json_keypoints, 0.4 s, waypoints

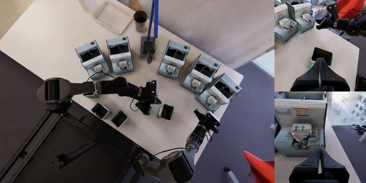R 437 -482 92, 86 -21 -47, -22 -97 2, 2. L 302 -188 223, 23 -78 -59, -85 -45 26, 0. Camera 171 -138 989, 15 9 -98, 55 -84 1
{"right": {"points": [333.9, -457.4, 148.4, 439.2, -471.5, 91.6, 434.4, -492.6, 92.0]}, "left": {"points": [274.4, -94.5, 293.5, 293.1, -192.0, 225.4, 310.1, -183.0, 220.1]}}

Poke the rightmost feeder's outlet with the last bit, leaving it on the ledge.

{"right": {"points": [336.3, -456.1, 149.5, 442.6, -463.7, 91.6, 434.4, -498.2, 91.9]}, "left": {"points": [274.1, -93.9, 292.2, 292.9, -191.8, 224.7, 310.0, -182.9, 219.4]}}
